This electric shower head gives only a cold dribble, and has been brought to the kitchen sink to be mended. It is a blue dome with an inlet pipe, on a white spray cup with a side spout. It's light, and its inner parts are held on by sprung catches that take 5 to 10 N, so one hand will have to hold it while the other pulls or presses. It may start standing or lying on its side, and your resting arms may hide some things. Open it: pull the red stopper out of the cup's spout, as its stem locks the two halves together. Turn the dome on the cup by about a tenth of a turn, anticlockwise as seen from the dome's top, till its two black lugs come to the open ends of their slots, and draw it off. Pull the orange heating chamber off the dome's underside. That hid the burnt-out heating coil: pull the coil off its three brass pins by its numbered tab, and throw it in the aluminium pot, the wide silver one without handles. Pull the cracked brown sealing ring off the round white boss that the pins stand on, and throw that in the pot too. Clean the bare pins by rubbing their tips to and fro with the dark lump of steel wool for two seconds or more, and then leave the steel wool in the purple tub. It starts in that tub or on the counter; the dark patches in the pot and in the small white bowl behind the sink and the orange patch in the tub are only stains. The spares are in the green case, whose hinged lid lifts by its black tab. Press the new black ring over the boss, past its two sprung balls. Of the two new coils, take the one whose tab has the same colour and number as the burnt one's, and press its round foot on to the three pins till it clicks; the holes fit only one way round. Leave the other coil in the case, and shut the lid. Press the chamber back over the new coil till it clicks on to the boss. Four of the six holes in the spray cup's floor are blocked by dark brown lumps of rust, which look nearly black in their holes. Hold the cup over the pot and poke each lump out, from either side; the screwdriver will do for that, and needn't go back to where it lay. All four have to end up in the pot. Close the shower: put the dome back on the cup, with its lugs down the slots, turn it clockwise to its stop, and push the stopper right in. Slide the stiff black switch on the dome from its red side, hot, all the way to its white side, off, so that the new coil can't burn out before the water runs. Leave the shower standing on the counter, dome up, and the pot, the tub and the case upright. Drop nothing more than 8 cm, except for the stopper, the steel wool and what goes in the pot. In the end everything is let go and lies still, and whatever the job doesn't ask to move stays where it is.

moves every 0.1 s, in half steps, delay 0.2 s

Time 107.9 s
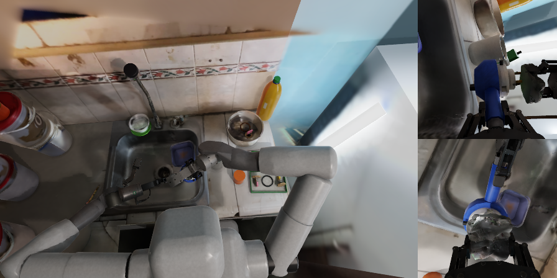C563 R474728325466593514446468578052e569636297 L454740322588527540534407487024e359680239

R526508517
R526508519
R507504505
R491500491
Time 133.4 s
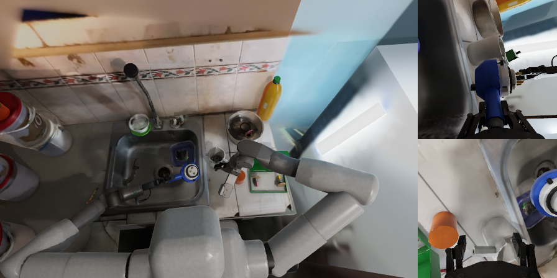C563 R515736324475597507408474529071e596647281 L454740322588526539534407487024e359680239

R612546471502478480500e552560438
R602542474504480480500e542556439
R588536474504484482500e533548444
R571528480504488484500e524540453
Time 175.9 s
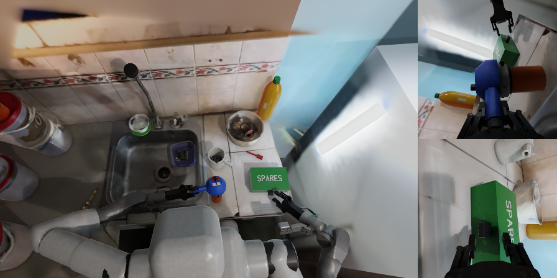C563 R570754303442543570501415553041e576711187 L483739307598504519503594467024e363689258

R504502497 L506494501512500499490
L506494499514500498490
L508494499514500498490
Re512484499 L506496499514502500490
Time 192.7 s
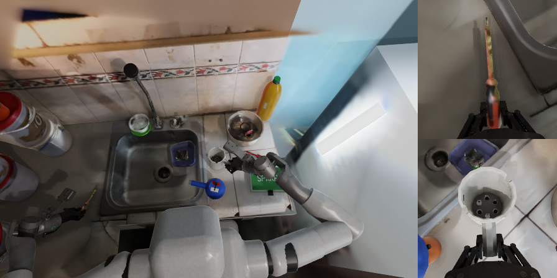C563 R517746340451579536561501579020e609696264 L342764291516591539593500463020e367671201

R502474504 L500468500e504484497
R500478504 L498474500
R500480502 L498486500
R500480504 L498494500
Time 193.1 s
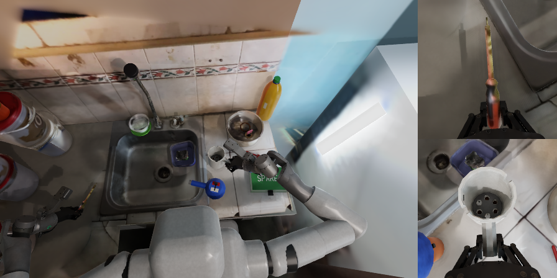C563 R517742340451579537561501579020e610693264 L342758291516590539593500463020e368669200

R498482504
R498484504e504480502
R498484504e504476502
R502486504
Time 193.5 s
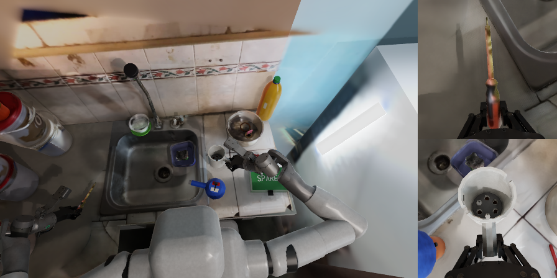C563 R517739340451579536561501579020e610692265 L342756291516590540593500463020e369669199

R500486504
R500488502
R500488502
R500488502
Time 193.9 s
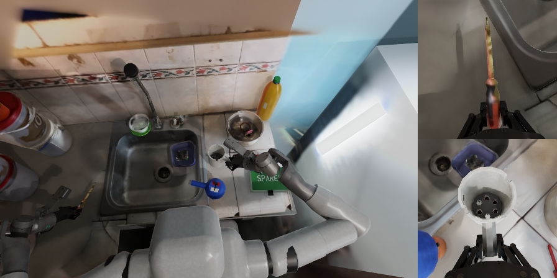C563 R517737340451579537561501579020e611690265 L342756291516590539593500463020e369668199

R498488502
R498488502e502482500
R498488502e504478500
R502486504
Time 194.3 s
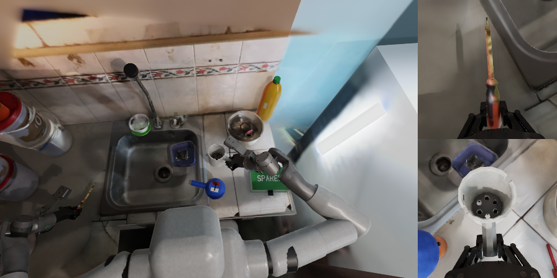C563 R517736340451579536561501579020e611689265 L342756291516590539593500463020e369668199

R500486504
R498488502
R498490502
R498492504
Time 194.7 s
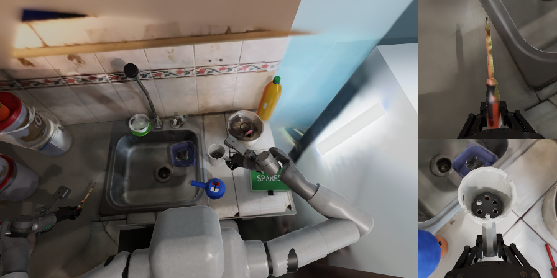C563 R517735340451579537561501579020e611686266 L342756291516591539593500463020e369668199

R500494502
R500496502
R498496502
R498494502
R498496502
hold
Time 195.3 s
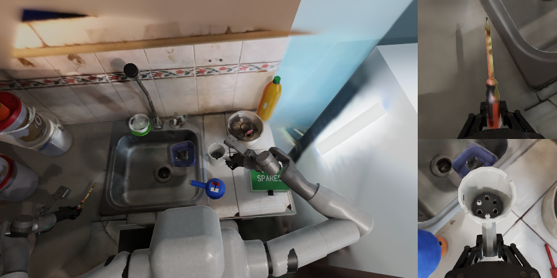C563 R517734340451579537561500579020e611686266 L342756291516591539593500463020e369668199

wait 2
R502498504e500500500
R503494512504500500490e500502502
R503488523508498501490e498506504
R504482533510496501490e497510506
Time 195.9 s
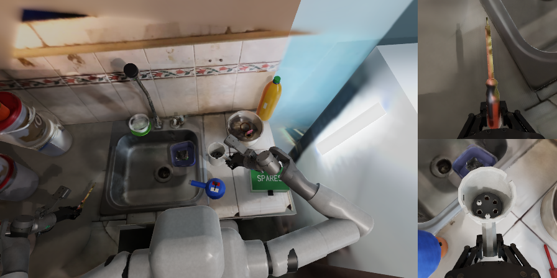C563 R517733341451579538561500579020e611686266 L342756291516591539593500463020e369668199

R507478541512496499490e495512507
R510474550514498500490e495514509
R516472552516496500490e495516507
R522472553516496498490e493518507
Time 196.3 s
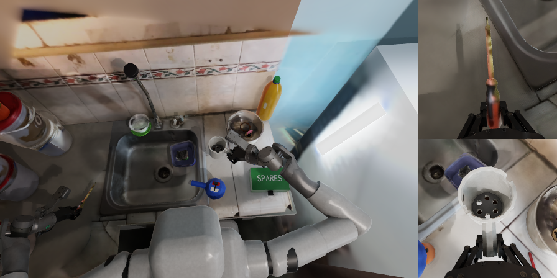C563 R518729348451576543559492581020e610688267 L342756291516591539593500463020e369668199

R530474554515498496490e493518509
R534474554513498495490e491520509
R540478553513498493490e491522509
R546482550511500493490e491522507
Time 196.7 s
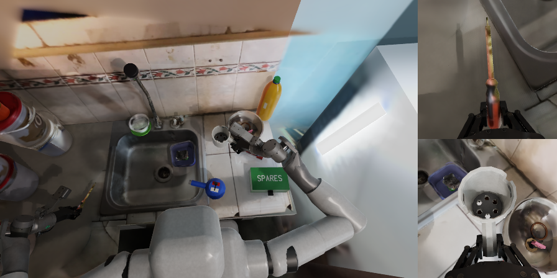C563 R524723359451571551556481581020e609691268 L342756291516591539593500463020e369668199

R553490543507502493490e491522505
R556494539505504491490e491522505
R556500533503504490490e491522505
R555502527501506492490e492520503
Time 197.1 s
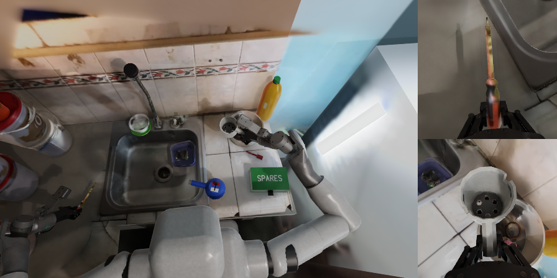C563 R534719369456570556554471579020e607696270 L342756291516591539593500463021e369668199

R556506521499506494490e494518501
R550508516497506494490e494516501
R541510513497506496490e494512501
R529508508498504498490e496510500
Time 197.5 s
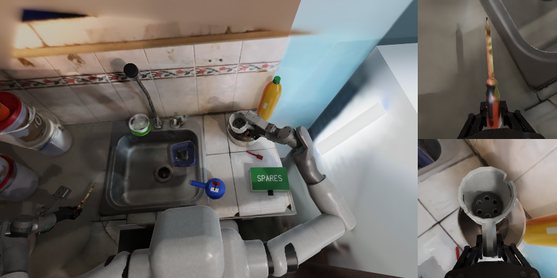C563 R546719374463573558554466577020e606699270 L342756291516591539593500463021e369668199

R518506504e498508500
R506504501e498504500
hold
hold
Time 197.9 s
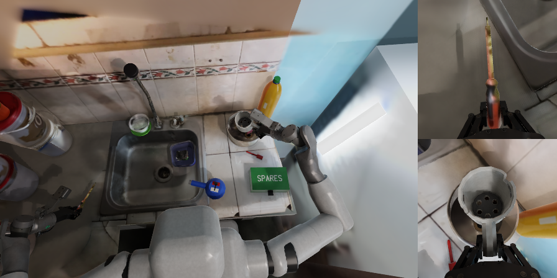C563 R551720376466574558555465576020e605701270 L342756291516591539593500463021e369668199

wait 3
L521502525506512503490e495508507
L584500593519540506490e483528528
L678484675539576513490e465550558
L777440723560608519490e457560591
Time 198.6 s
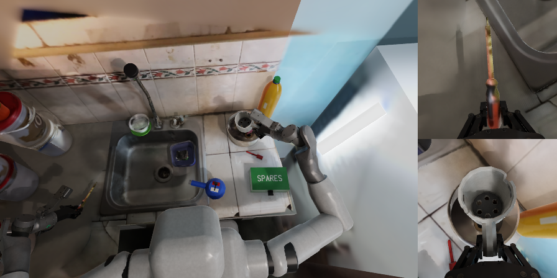C563 R551721376466574558555466576020e605701270 L345756295517590541590503456021e368670201

L697446641541572511490e474536563
L734410611551580510490e477526576
L823364595576614521490e477518606
L761390554553586510490e484510585
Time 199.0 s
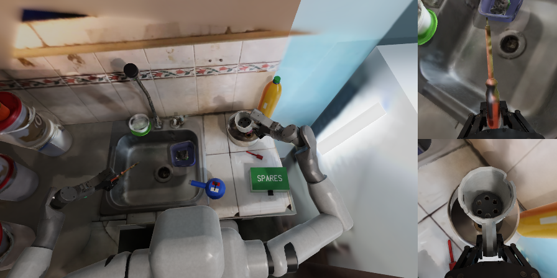C563 R551721376466574558555466576020e605701270 L386747328535577554550533420021e362678215

L735398488549578510490e493496578
L763388441564596518490e495482590
L699418437543572509490e498484566
L625452432529550508490e503480545
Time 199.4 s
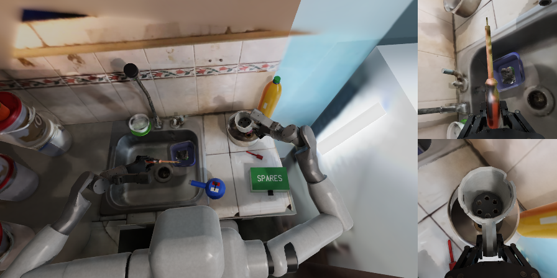C563 R551721376466574558555466576020e605701270 L440724335563559551491571430021e359679230

L596464441525542507490e504480537
L562478457514526504490e503486525
L511496493
hold
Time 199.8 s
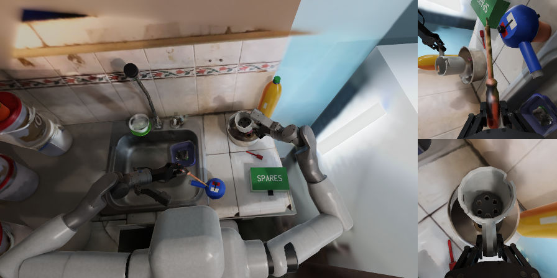C563 R551721376466574558555466576020e605701270 L467714323576553537465582455021e359676241

hold
hold
L501502506502500502490e501496508
L499506526507500507490e503490523
L495508556516498514490e507482541
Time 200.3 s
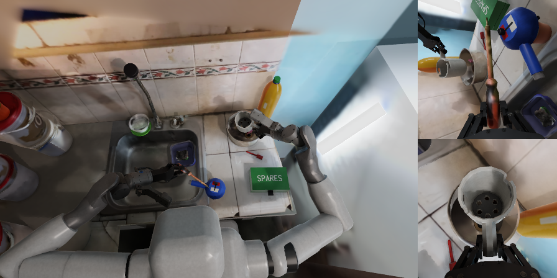C563 R551721376466574558555466576020e605701270 L468713322576553537464582456021e359675242

L494508582524496521490e513472560
L498504602531498526490e521464575
L504496619541500529490e532456588
L514484631550502534490e543448594
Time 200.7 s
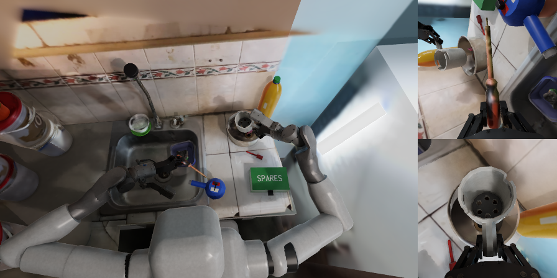C563 R551721376466574558555466576020e605701270 L467715335569556546454583468021e361671251

L530468635558506537490e557442597
L551448629564512536490e571440595
L570434617568518536490e582438588
L593422598570524539490e593438582
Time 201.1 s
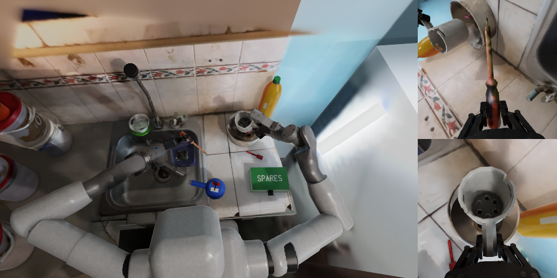C563 R551721376466574558555466576020e605701270 L472709362558549565434575502020e371661270

L612418572572530537490e602440571
L628420544570534535490e604446557
L635430518566536534490e603452545
L634442494559538531490e599460534
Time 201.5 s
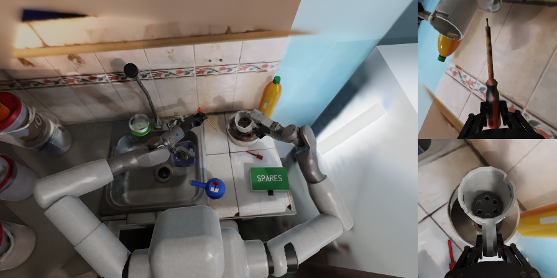C563 R551721376466574558555466576020e605701270 L492693380561527574423543548020e389649286

L621458480551536528490e588466523
L600472474542530523490e575476515
L575484477530522516490e555484509
L544492485517514510490e534490504
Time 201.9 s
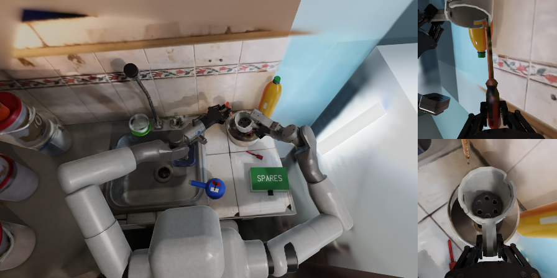C563 R551721376466574558555466576020e605701270 L518682378576513563436501577020e408641292

L515496496507504505490e514496502
L500496502
hold
hold
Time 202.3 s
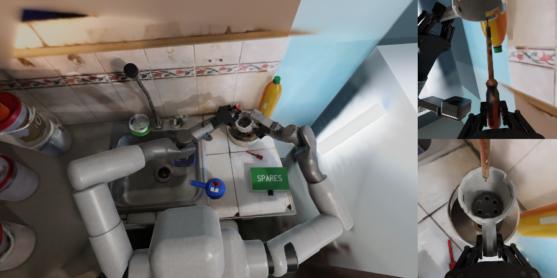C563 R551721376466574558555466576020e605701270 L526681375581511558443488581020e414639293

hold
L504526517e510518513
L513588542498498502490e531556542
L522646553496498503490e549590558
L520636537e543582545
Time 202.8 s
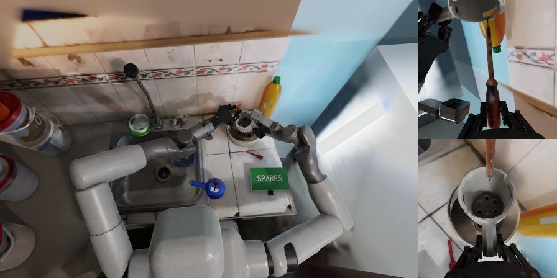C563 R551721376466574558555466576020e605701270 L527683377580510559443487581020e416642295

L510570515e522542521
L502516504
hold
hold
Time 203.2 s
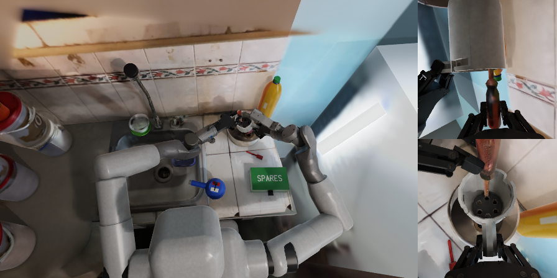C563 R551721376466574558555466576020e605701270 L530703383580513559442488581020e422654302

hold
L500504500
L502508500
L502512502
L502514504e481534510
L503518506e478542512
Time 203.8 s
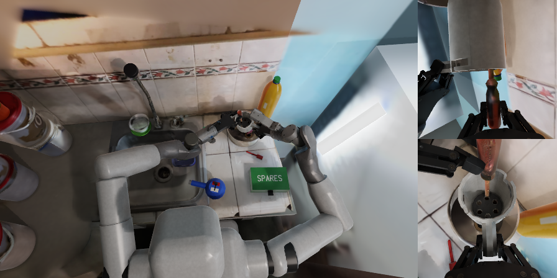C563 R551721376466574558555466576020e605701270 L530703383580512559442488581020e422655303

L501518510
L501518508
L503520506
L505520505e495530505
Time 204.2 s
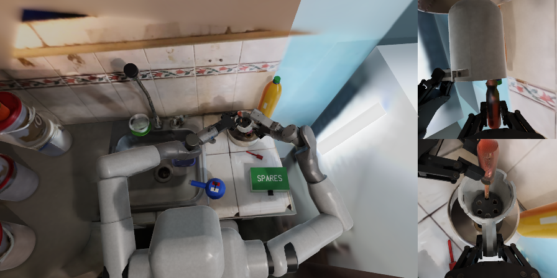C563 R551721376466574558555466576020e605701270 L531707384580512559442488581020e421661304

L504520502e491530505
L498510504
L498502504
L498500504
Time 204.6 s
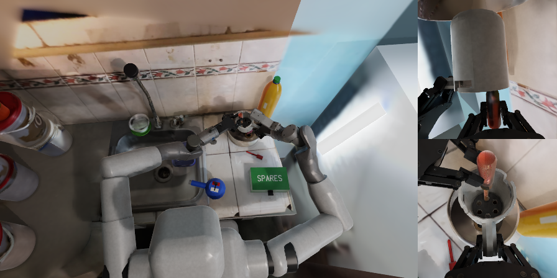C563 R551721376466574558556466576020e605701270 L532710385580513558443488581020e421665305

hold
L496488500
L495478495
L493468493
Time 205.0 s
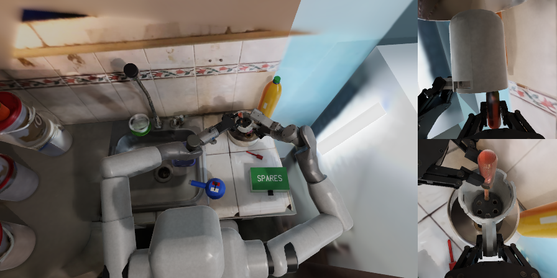C563 R551721376466574558555466576020e605701270 L532710385580512559443488581020e420665305

L493468493
L493470493
L497482496
L498490500
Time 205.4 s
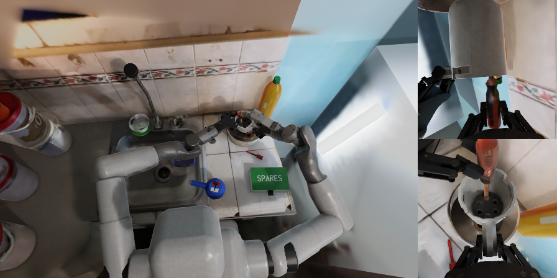C563 R551721376466574558555466576020e605701270 L531705383580512559443488581020e418662304

L509494505
L521492511e511514505
L529494512e517518508
L523498507
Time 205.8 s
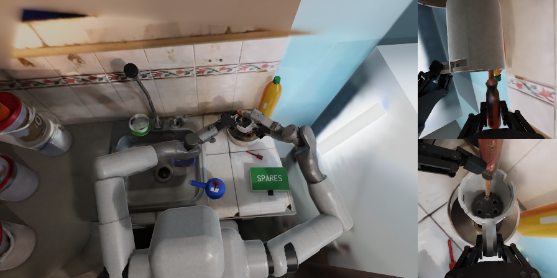C563 R551721376466574558555466576020e605701270 L531703384580512559442488581020e418661304

L514504504
L508508503
L505516505
L505520505
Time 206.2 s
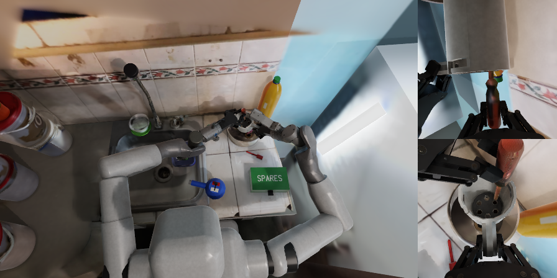C563 R551721376466574558555466576020e605701270 L535703386580512559442488581020e421663305

L505522505
L505524505e502526504
L504520502e500526504
L504518502
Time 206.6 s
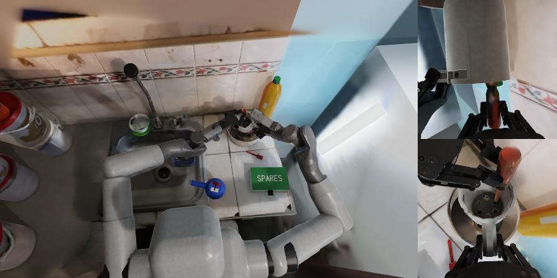C563 R551721376466574558555466576020e605701270 L536706387580512559442488581020e422666306

L499508506
L500504502
hold
hold
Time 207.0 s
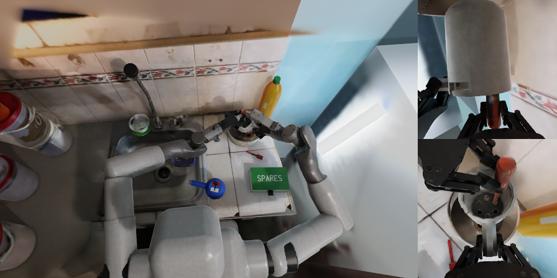C563 R551721376466574558555466576020e605701270 L536709387580512559442488581020e422669306

L498490496
L497478492
L495468493
L493466495
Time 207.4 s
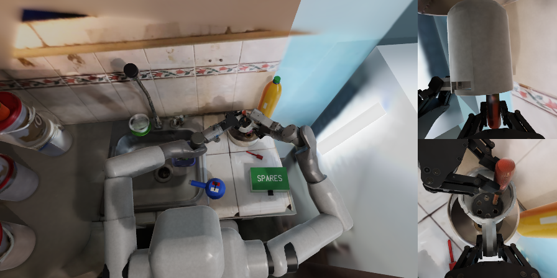C563 R551721376466574558555466576020e605701270 L536708386580513559443488581020e422668306

L493470493
L494482497e484500498
L496490500e488506499
L507500495
